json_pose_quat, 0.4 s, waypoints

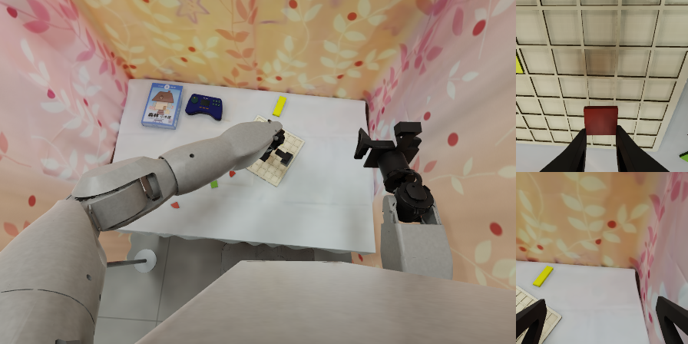R 442 -248 351, 92 -1 -38, -1 -100 0, 89. L 506 47 64, 16 12 -98, -84 53 -7, 23. Base. Head 0 74. Camera 159 59 942, 28 0 -96, 1 -100 0
{"right": {"position": [0.442, -0.248, 0.351], "rotation": [0.002, 0.831, -0.002, 0.556], "gripper": 0.089}, "left": {"position": [0.506, 0.047, 0.064], "rotation": [0.101, -0.482, 0.870, 0.014], "gripper": 0.023}, "base": [0.000, 0.000, 0.000], "head": [0.000, 1.286]}

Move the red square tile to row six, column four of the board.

{"left": {"position": [0.479, 0.063, 0.039], "rotation": [0.139, -0.481, 0.865, 0.022], "gripper": 0.021}, "base": [0.000, 0.000, 0.001], "head": [0.000, 1.285]}
